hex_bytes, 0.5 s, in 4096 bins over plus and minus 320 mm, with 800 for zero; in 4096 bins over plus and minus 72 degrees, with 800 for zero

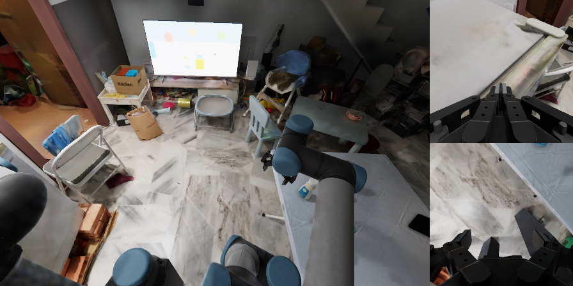R 267 649 435, -1 100 1, 69 2 -72, 85. L -988 640 390, -55 67 50, 68 0 74, 1. Camera 1678, 2 72 69, 100 -3 0

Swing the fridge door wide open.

8008008008008008000007F17FF80B800800800FEC
